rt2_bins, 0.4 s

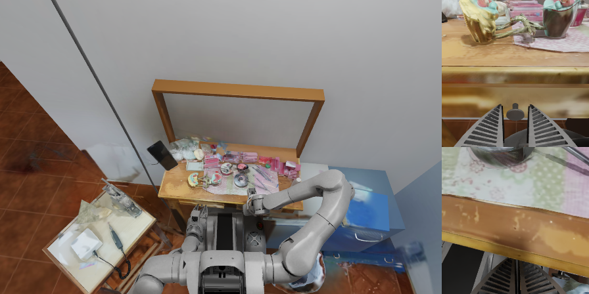R 374 -132 -44, 27 9 -96, 14 -99 -5, 3. L 397 133 -62, 84 -9 -53, -10 -99 0, 35. Camera -130 -16 1334, 56 2 -83, 1 -100 -2

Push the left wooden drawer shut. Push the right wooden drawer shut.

0 108 130 137 128 128 128 246 107 130 138 128 128 128 178
